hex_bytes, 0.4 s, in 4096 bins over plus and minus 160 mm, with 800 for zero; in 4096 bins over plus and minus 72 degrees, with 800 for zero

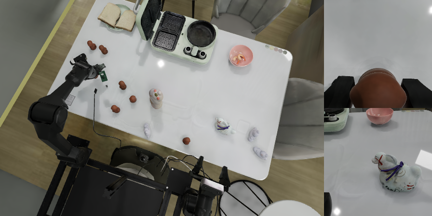R 208 746 -74, 35 31 88, 93 0 -37, 83. L -369 889 379, -18 94 29, 85 0 53, 34. Camera 944, 0 98 21, 100 0 0

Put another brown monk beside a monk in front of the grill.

800800800800800800000A65C9A7D57CE85988EFFF
